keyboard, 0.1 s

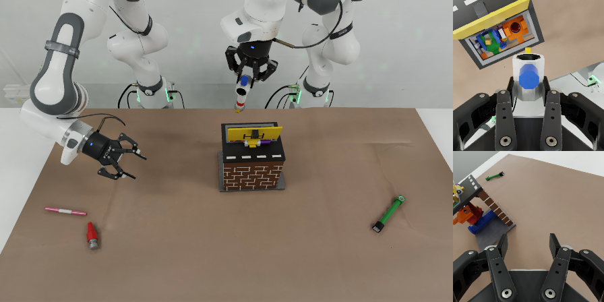R -265 695 459, 85 46 -26, -47 43 -78, 62. L 58 486 615, -11 98 14, -94 -15 32, 37. Camera 876, 1 80 60, 100 -1 0

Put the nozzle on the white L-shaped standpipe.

R> a20 f14 s13 k2 e4 j3 x1 L> a1 f9 s3 k1 q5 l1 x37
